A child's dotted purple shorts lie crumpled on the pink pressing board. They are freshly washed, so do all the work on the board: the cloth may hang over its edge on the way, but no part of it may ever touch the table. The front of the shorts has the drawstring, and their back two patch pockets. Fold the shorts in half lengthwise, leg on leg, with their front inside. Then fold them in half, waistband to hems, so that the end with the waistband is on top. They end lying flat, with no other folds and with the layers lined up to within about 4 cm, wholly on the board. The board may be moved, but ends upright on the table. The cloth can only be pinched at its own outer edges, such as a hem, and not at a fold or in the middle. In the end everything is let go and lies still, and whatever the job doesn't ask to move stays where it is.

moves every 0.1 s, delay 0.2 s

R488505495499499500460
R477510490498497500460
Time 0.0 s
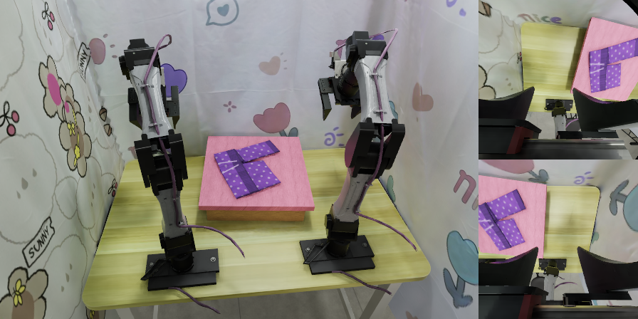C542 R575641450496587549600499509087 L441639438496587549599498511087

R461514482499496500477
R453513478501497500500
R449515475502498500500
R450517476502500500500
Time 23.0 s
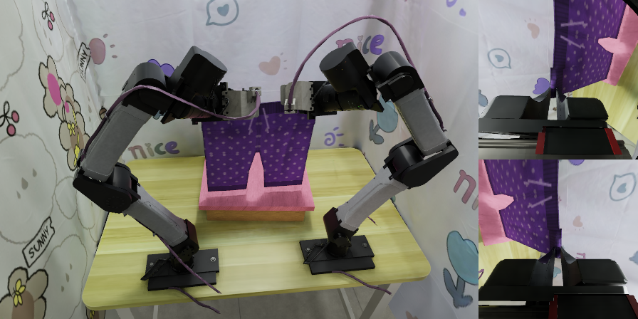C542 R540607417445545570496415552012 L483606411544547577503584446011

hold
hold
hold
R499504501 L500505501
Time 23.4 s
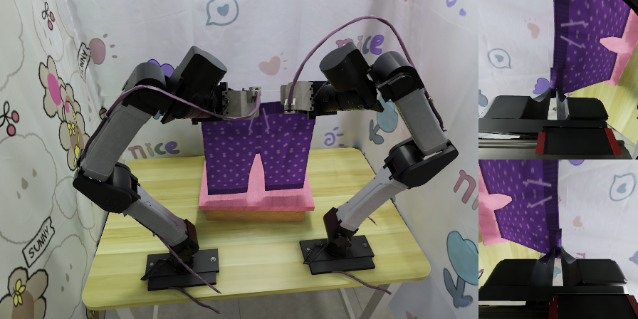C542 R540607417445545570496415552012 L483606411544547577503584446011

R498509502 L499510502500501501490
R500514505 L500512505
R503516507498499498490 L500512507499502500490
R503517511497498497490 L502513511497503501490
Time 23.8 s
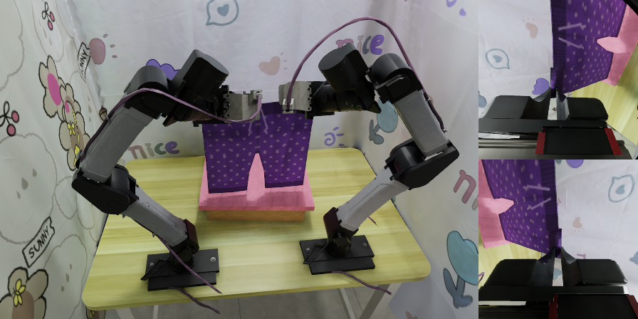C542 R539608417444544570497414552012 L483608411543547577503584446011

R501518513496496496490 L504514514496504501490
R498523516495494495490 L507518518494506501490
R495526517493492495490 L511522521493508501490
R493531518491491496490 L512525523492510501490
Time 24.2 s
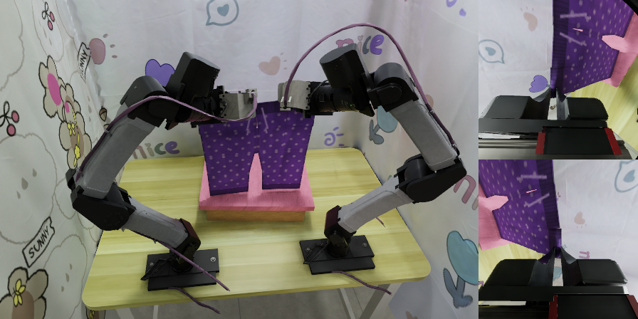C542 R541611423448545573502415553012 L480612416539548579508583445011

R491532519490490497490 L513527526491512500490
R491537523489490498490 L514532532490512499490
R490541528488491499490 L515537537488512499490
R490547532486493499490 L514542541487511498490
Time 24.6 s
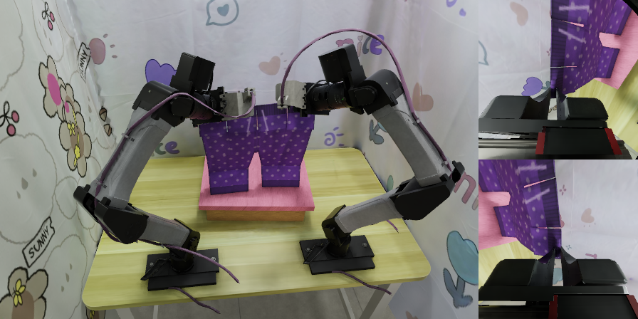C542 R543619432450551570501420560012 L480619425539554574508579439011

R490551535484494499490 L512544544486511497490
R492553537483495500490 L511548546485510497490
R493555538483496501490 L511548547486510496490
R494557539482496501490 L511551548485509495490
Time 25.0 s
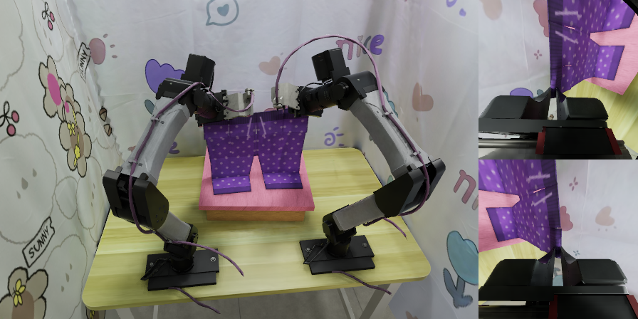C542 R542633446451561562499429570012 L481634441541566563505568427011

R495558539482497501490 L509553549484508495490
R496558540482498502490 L508555550484508495490
R497560540481499502490 L507551553485507495490
R498561539479500502490 L507545555485507495490
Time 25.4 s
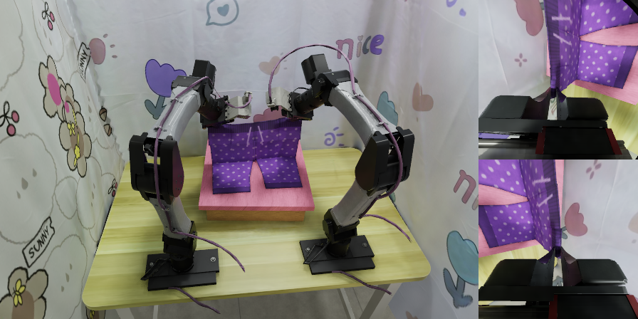C542 R542651462452572550499443582012 L483653457544576547502552414012

R497556541479500503490 L507542556485506495490
R497546542482501504490 L506542552485505495490
R497542538482501504490 L505542550485505494490
R498540528483501503490 L504537541487504495490
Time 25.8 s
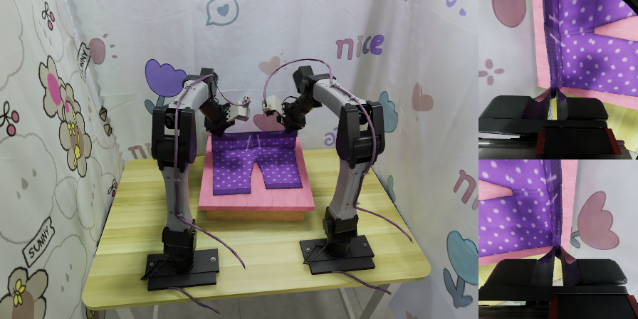C542 R542673477453582532500464593012 L484672474545585527499531405012

R498532524486501504490 L504530537491503495490
R498514513492500504490 L504513524497502495490
R498501506497500504490 L504501516501502494490
R498495501499500504490 L503495509502502495490
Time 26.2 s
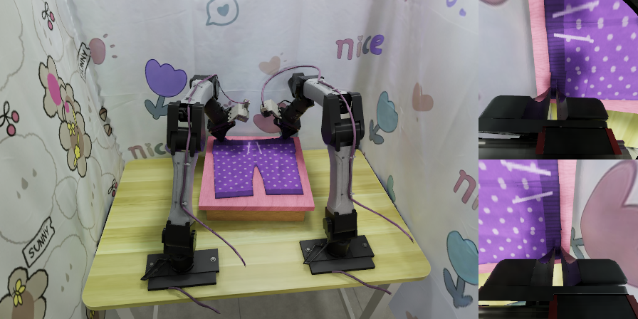C542 R543688486454587518502481598012 L485686485546588510496513401012

R498495499499500504490 L503495507502501495490
R499495499498500504490 L502499506501501495490
R499495499498500503490 L502500505500501495490
R499497500 L502500505500501496490
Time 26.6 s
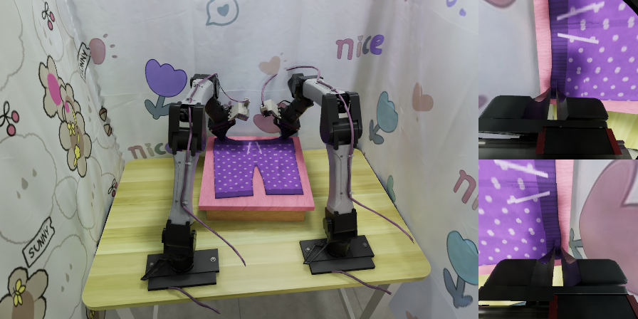C542 R542688487453586517502482598012 L485686487547588511496514401012

L502501503
R500503499 L502500501
R501502499
hold
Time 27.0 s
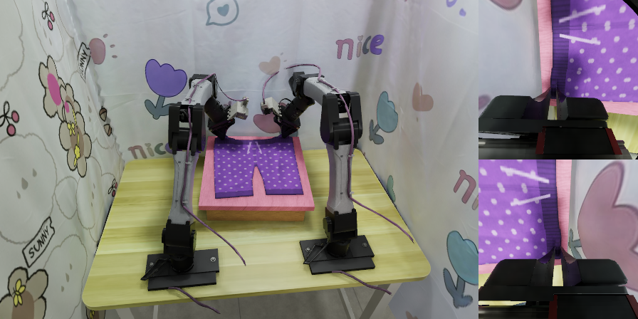C542 R542687487451585516503483598012 L485686488550586510496514401011

hold
hold
hold
hold
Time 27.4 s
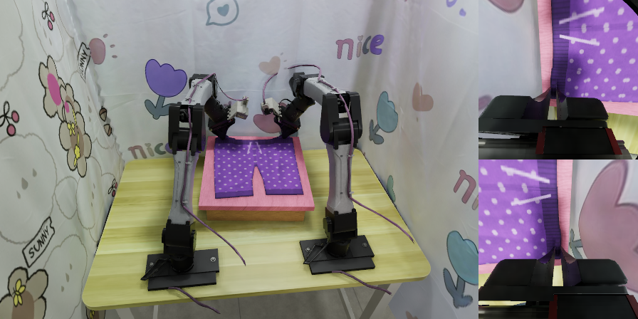C542 R542687487450585516503484599012 L486686488551586510495514401011

R500500500500500500525 L499501500500499501525
R500500500501500500525 L499501500500499501525
R500500500500500500519 L499501500500499501520
hold
hold
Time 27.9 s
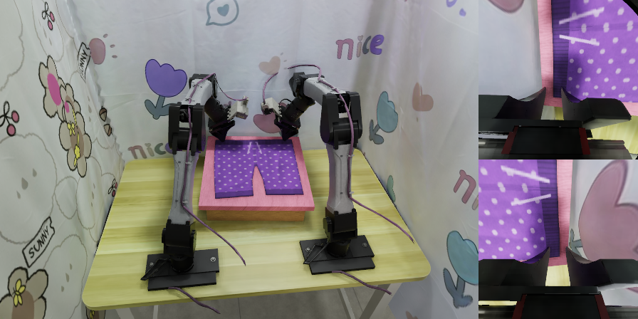C542 R542687487450585516503484599035 L486686488551586510495514401035

hold
hold
R503491500 L496491499
R507481500 L493482498
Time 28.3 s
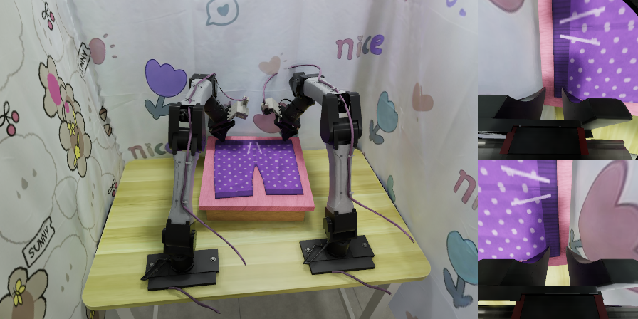C542 R542687487450585516503484599035 L486686489550586510495515401036

R510471502 L490470500
R510467503 L488466504
R506479503 L484471496501493498540
R501491503 L482478487500486497540
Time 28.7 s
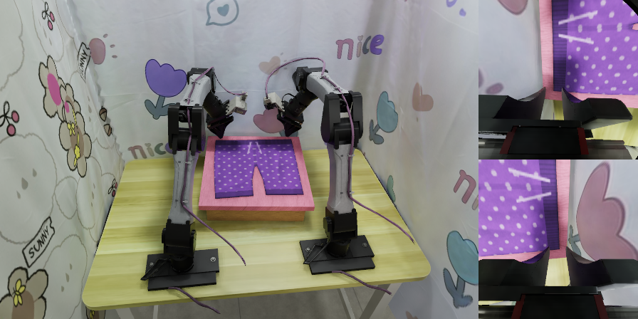C542 R545680487451586515504485599035 L484679487549586509497513401036

L476474468497474494527
R499502500 L471458454497465492505
R490500490495505499510 L467447446497459490500
R480499479491511497510 L467449445496456489500
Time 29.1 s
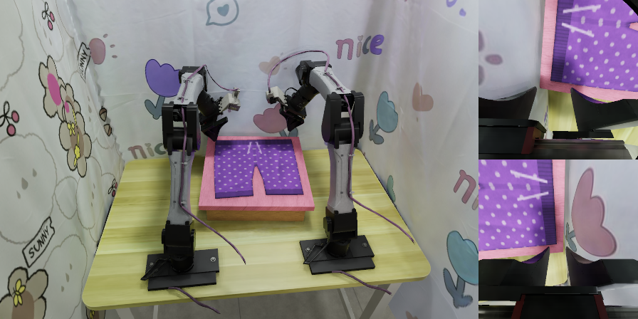C542 R546677488451585517503483598035 L476676483549586515513510401078

R468497465484521494506 L468459446494455488500
R458495452480528491500 L468467447493455487500
R457492447480535488500 L468470447494455486500
R460489448483540487500 L467471447495456486500
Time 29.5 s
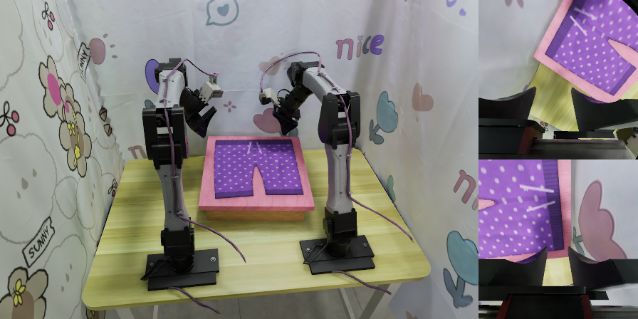C542 R538678481454588511512494599045 L464661467546582535555505416080

R462487450488543486500 L468472447497456485500
R462485451492544486500 L468474447497457485500
R462486451495545487500 L469477446498457483500
R462488452498546488500 L470479446499458483500
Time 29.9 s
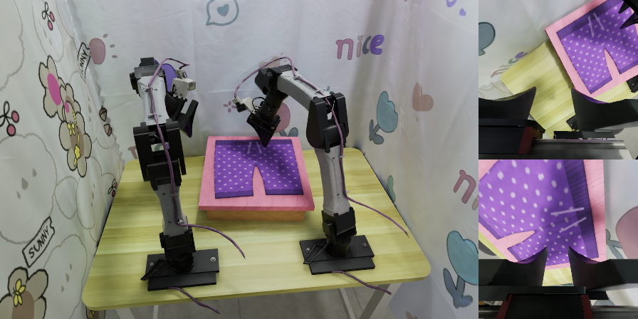C542 R521678464469595502541511590045 L451652451535578551587493451080

R462491453502547489500 L472480446500460482500
R462492454504547490500 L474480448502461481500
R463495453506547492500 L481484459504469484500
R463497455509547494500 L488487469504476486500
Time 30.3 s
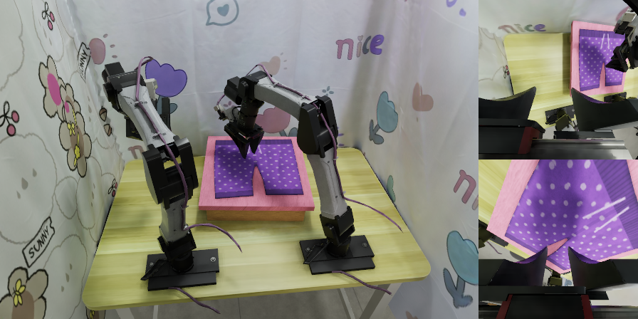C542 R504678447483599504572509569045 L437645433518575563598479498080

R461501457511547496500 L499492483503488490500
R461504458513547497500 L505495493503495494500
R468505468513541499500 L508495498503500497500
R473506479512535500500 L508495498503500498500
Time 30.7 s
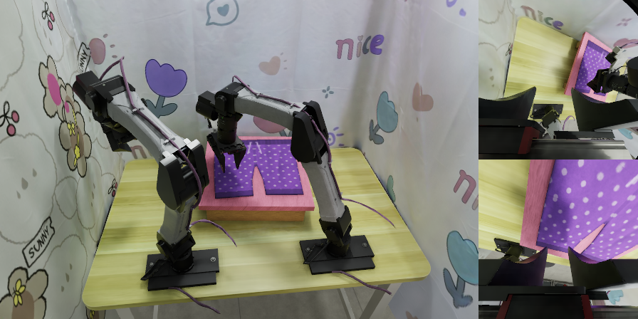C542 R489678430494599512593501537045 L431642424509573567592467524080

R485504494510525500500 L507496498
R494501504508517499500 L507496498
R499499507507510499500 L506497498
R500499506506506499500 L504500499
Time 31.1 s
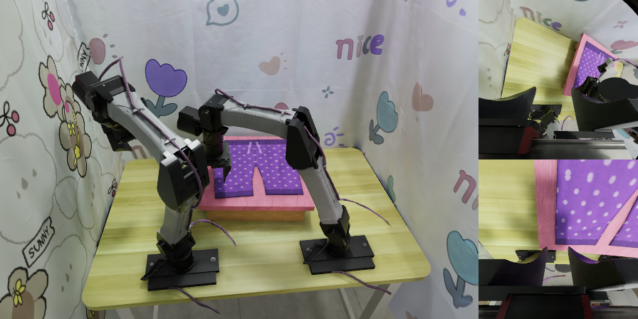C542 R480680421499598520600499509045 L432641424509572569591466524080

R500499505506504499500 L502501499
R500499505506502499500
R500500504504501499500
R501500502
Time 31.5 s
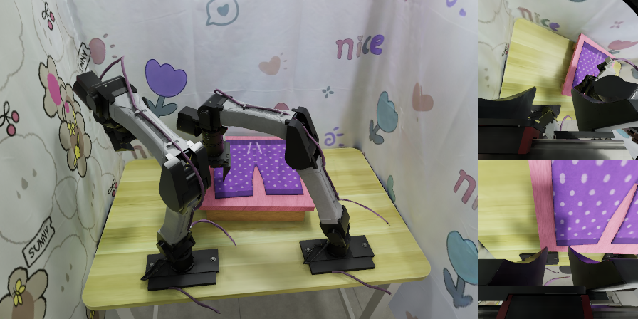C542 R480680422501597522600498503045 L433641423510571570591465523080

hold
hold
hold
hold
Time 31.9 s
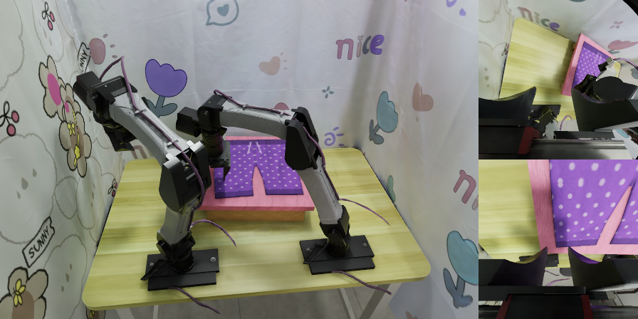C542 R480680423502597525600497502045 L433641423510571570591465523080

R499507502
R498513505
R498515505
R502520504
R503521504
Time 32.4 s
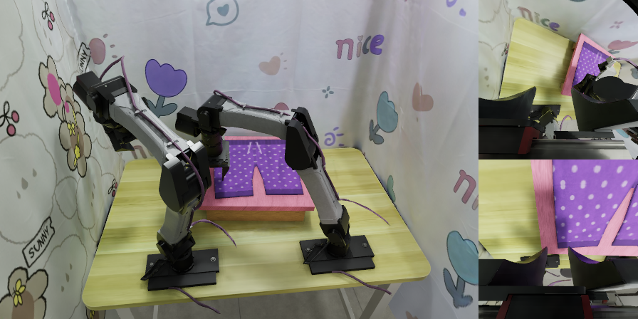C542 R479681423501597526600499502045 L433641423510571570591465523080

R504520503
R504518504
R504516504
R505516504
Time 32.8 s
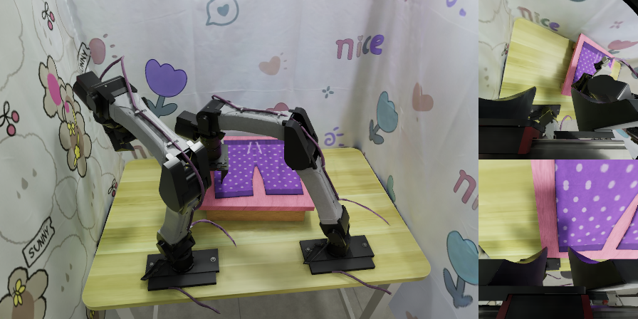C542 R478684424501597526600499502045 L433641423510571570591465523080

R505517504
R506517504
R506514503
R506511503
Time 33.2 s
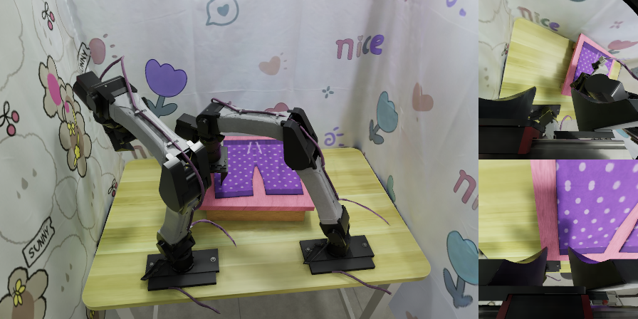C542 R477687424501597526600499502045 L433641423510571570591465523080

R505509503
R505509503
R505509503
R505509503
R505508502499499499460
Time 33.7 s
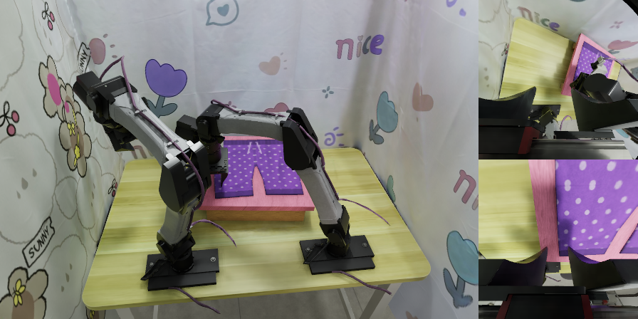C542 R478688424501597526600498502045 L433641423510571570591465523080

R503505501499499499460
R502501499499499500474
R500498499500500501489
R500498499500500501489
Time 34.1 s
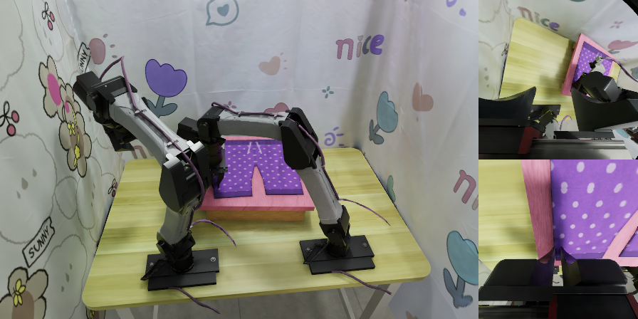C542 R479690425503597525600496503012 L433641423510571570591465523080

R500498499500500501489
R499498499
R499498499
R499498499
R500498499
R500498499
R500498499
R500498499
R500498499
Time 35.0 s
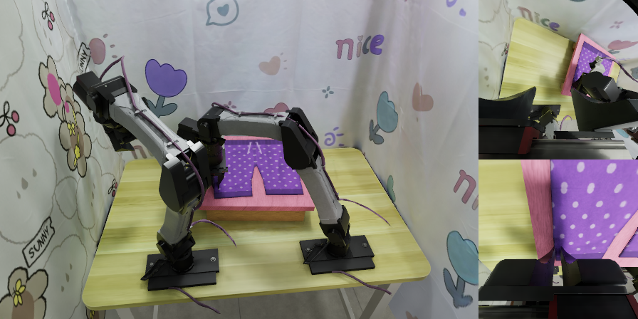C542 R479691425503597525600496503012 L433641423510571570591465523080

R500498499
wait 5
R503485501500500503490
R505471501499500506490
R511453502499501511490
R514441504500500514490
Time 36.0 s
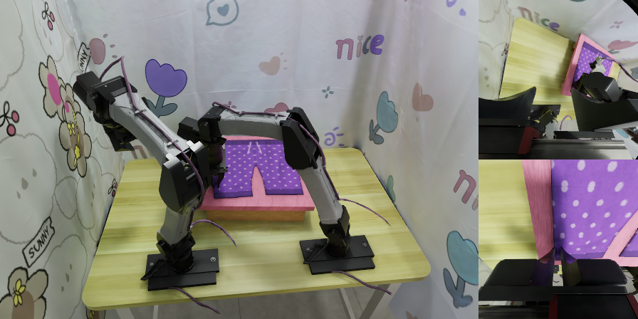C542 R479689425501597525600498503012 L433641423510571570591465523080

R519436504500500517490
R523437503500499517490
R529442502499498516490
R534447501498498514490
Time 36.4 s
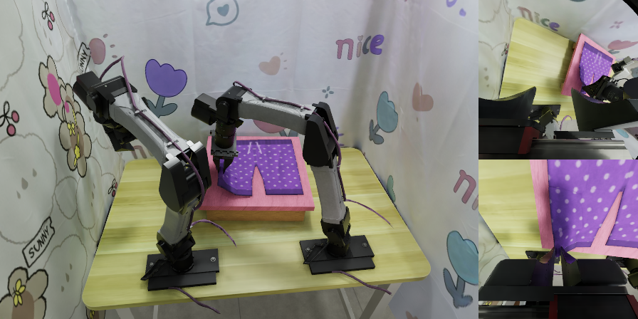C542 R485671426486596525599514501012 L433641423510571570591465523080

R539454500498497513490
R541457500498497513490
R544466499498496512490
R546475498498495511490
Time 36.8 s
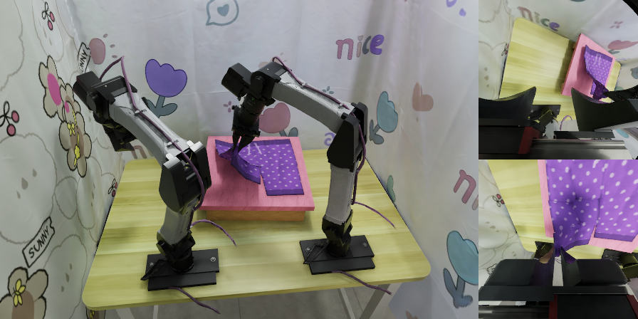C542 R497652427470592526595531499012 L433641423510571570591465523080

R541486497497494508490
R534492497497494507490
R525497497497493506490
R520501497497494505490
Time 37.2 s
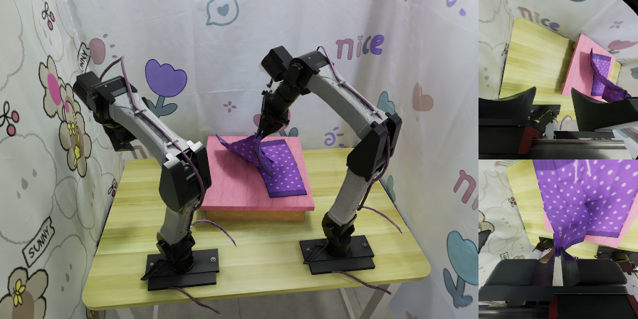C542 R513642428459587528590543498012 L433641423510571570591465523080

R517502497498494505490
R517502497498495505490
R517502498499495505490
R516502498499495505490
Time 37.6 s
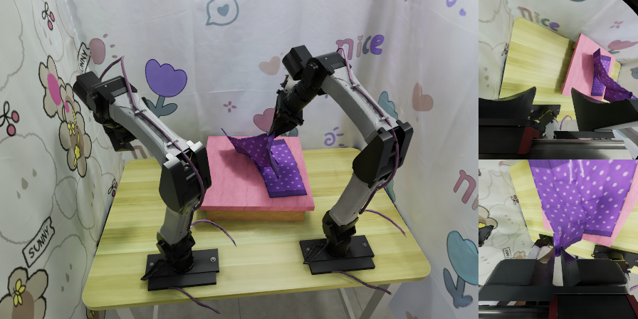C542 R522641428454585526587548498012 L433641423510571570591465523080

R516504498498495505490
R516506498498495505490
R515507498498495505490
R514507498499495505490
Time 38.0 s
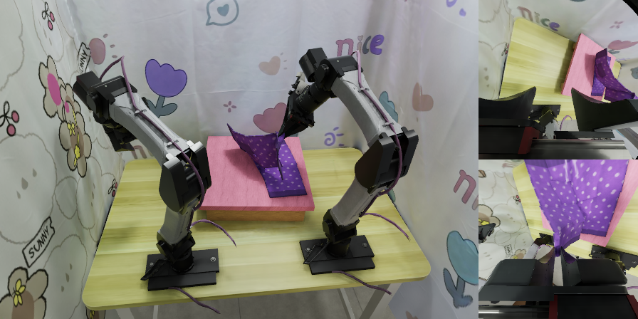C542 R529642428449582526585553498012 L433641423510571570591465523080

R514508498499495506490
R514509499499495506490
R513510499499495506490
R511511499499495506490
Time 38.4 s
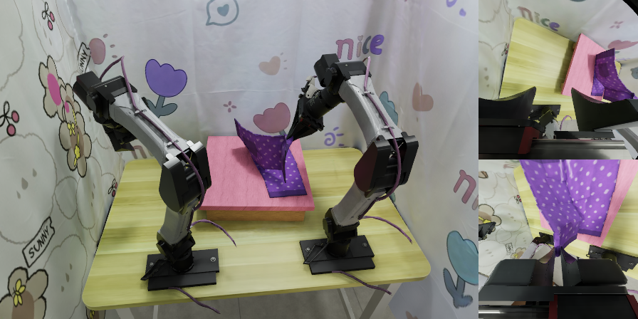C542 R535645428446580526582557498012 L433641423510571570591465523080

R510512498500495506490
R510513499500496506490
R509513499500496507490
R508514501500496507490
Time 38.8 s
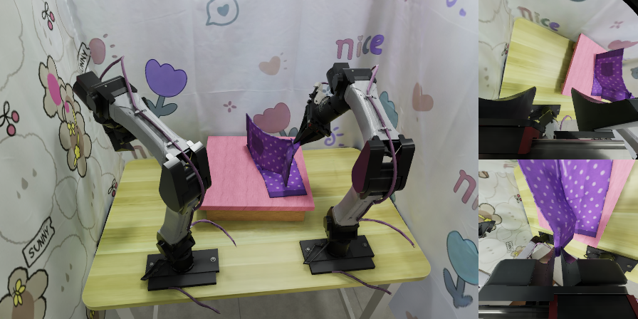C542 R540649428442578525580560498012 L433641423510571570591465523080

R507517502501496508490
R506519503502496508490
R506522503502496509490
R507525502502496510490
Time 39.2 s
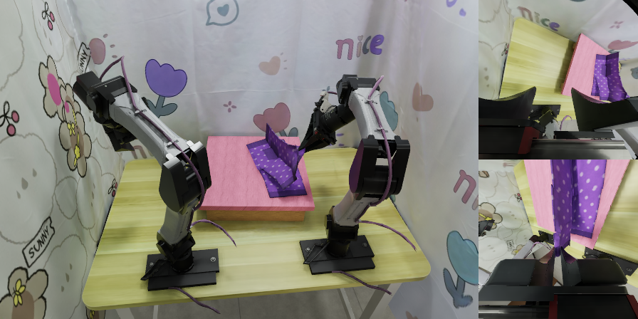C542 R544655427438575524577564497012 L433641423510571570591465523080

R507530502502496511490
R506534503502496512490
R504534503502496513490
R503534503501497514490
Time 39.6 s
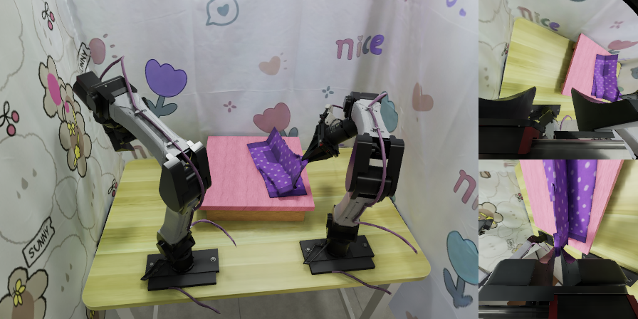C542 R548665427433570524571570497012 L433641423510571570591465523080

R502530504501497513490
R501527504502497513490
R500515504502497510490
R499506503502498507490
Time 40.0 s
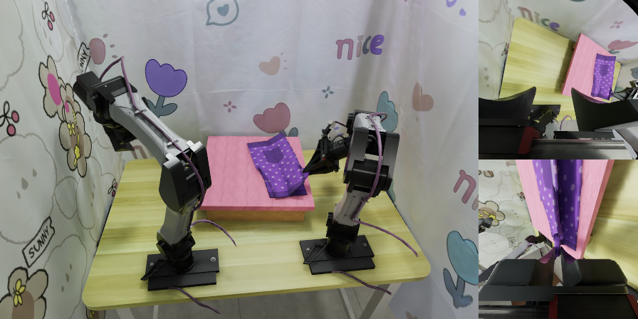C542 R550677427425563523564577497012 L433641423510571570591465523080

R498499504503499505490
R498499504502500504490
R499499503501500503490
R499498503500500503490
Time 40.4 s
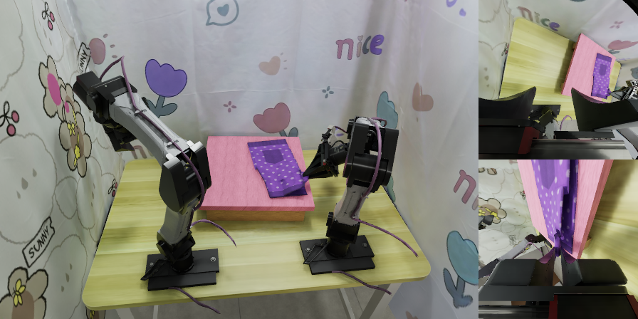C542 R550680427422559522560580499012 L433641423510571570591465523080

R499499503
R499499502
R500499502
hold
